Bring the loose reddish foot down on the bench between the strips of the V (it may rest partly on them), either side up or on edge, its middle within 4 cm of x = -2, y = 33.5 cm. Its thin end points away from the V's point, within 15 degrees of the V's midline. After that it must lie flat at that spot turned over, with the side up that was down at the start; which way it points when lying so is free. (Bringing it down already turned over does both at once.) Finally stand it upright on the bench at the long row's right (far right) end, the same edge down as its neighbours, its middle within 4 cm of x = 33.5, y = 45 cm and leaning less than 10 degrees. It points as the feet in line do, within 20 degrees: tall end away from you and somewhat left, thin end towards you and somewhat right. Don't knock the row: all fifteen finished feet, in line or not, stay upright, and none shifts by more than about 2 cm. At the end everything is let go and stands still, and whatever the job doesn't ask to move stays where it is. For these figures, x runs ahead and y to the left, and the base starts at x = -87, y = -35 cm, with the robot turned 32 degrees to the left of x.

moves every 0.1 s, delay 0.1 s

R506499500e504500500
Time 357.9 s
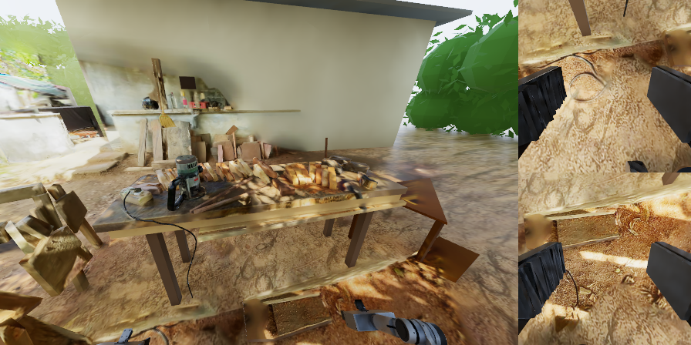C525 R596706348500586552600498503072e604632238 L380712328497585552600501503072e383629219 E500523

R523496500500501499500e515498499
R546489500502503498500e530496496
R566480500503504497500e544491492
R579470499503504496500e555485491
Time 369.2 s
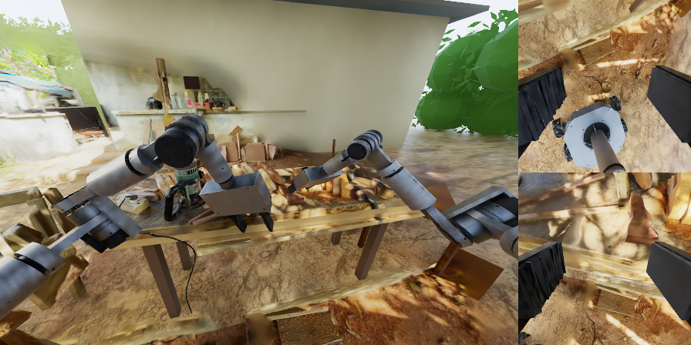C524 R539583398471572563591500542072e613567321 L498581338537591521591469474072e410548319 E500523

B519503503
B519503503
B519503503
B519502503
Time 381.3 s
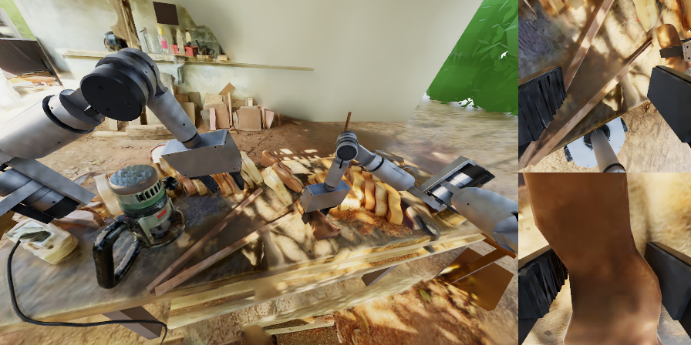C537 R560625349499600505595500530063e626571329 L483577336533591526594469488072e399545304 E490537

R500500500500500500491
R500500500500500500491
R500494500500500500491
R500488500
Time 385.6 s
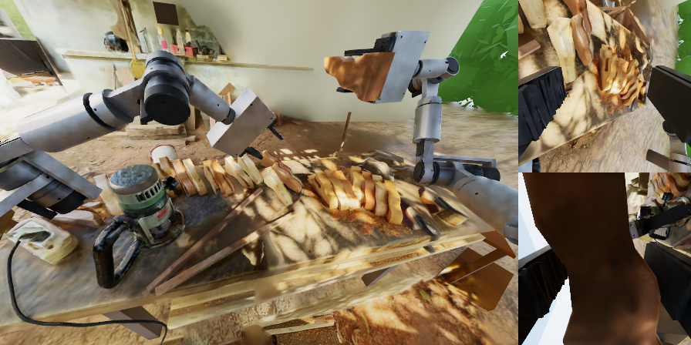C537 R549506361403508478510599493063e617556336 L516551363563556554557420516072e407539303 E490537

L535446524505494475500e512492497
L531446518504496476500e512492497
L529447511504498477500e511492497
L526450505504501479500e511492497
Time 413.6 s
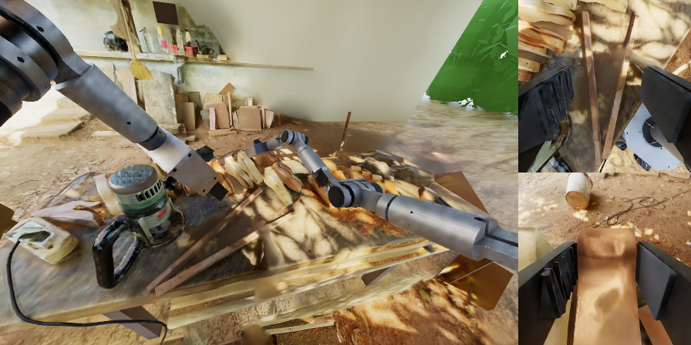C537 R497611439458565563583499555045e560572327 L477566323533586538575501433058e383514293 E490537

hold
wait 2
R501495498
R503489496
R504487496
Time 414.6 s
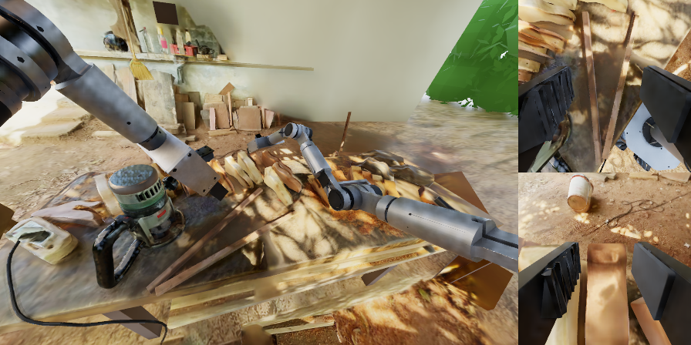C537 R499602436458564564583500555045e561574327 L477566323533586538575501433058e383514293 E490537

R503491496
R503489495
R503487496
R503488496
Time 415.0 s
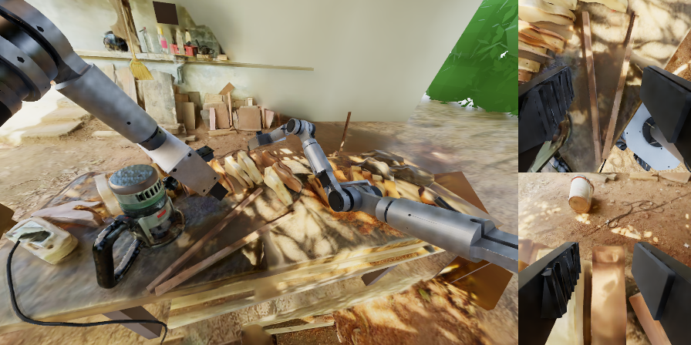C537 R499598434457564564583500556045e561575327 L477566323533586538575501433058e383514293 E490537

R503487495
R504487495
R503491497
R501497499
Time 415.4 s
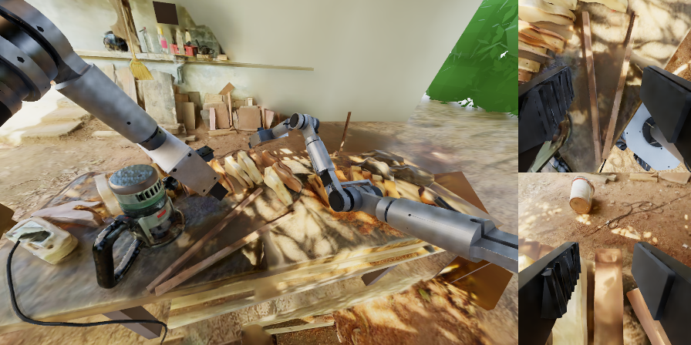C537 R501592432457564564583500556045e561575327 L477566323533586538575501433058e383514293 E490537

hold
hold
hold
hold
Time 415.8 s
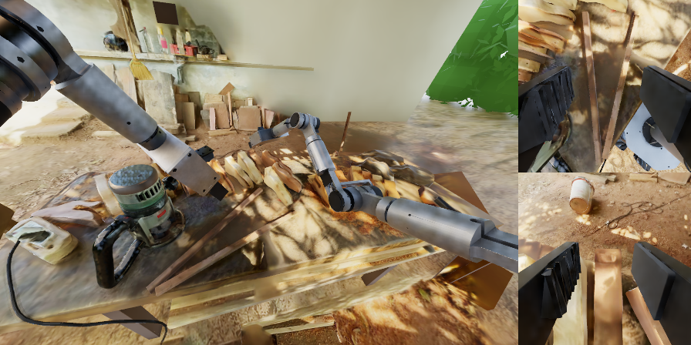C537 R501592432457564564583500556045e561575327 L477566323533586538575501433058e383514293 E490537

hold
hold
hold
hold
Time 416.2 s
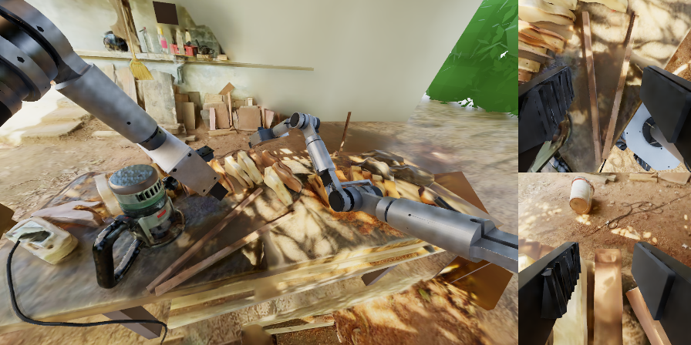C537 R501592432457564564583500556045e561575327 L477566323533586538575501433058e383514293 E490537

hold
hold
hold
hold
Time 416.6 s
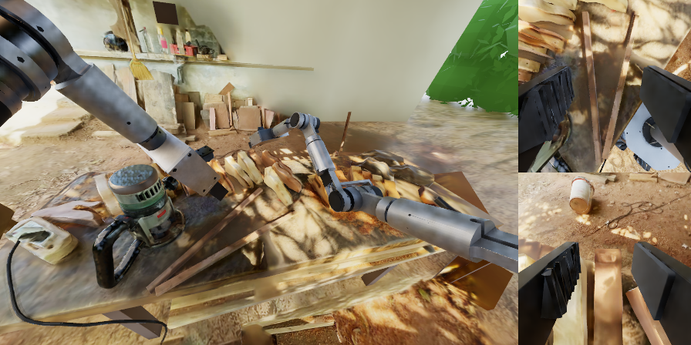C537 R501592432457564564583500556045e561575327 L477566323533586538575501433058e383514293 E490537

done
